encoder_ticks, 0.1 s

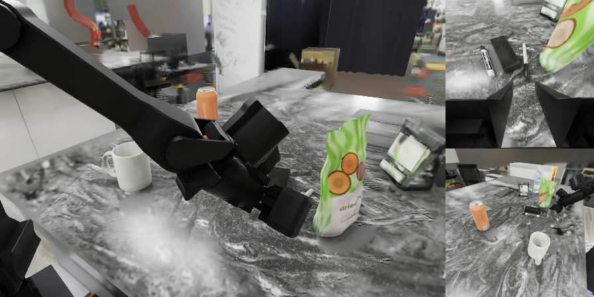R joints -34 93 48 -6 -22 -23, 365 -169 64, 70 -3 -71, -4 -100 0, 37. Camera 27 -372 373, 66 60 -45, 66 -75 -3
1661,3106,2600,1985,1800,1783,37

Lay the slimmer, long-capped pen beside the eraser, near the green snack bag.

1656,2987,2581,1880,1793,1773,60
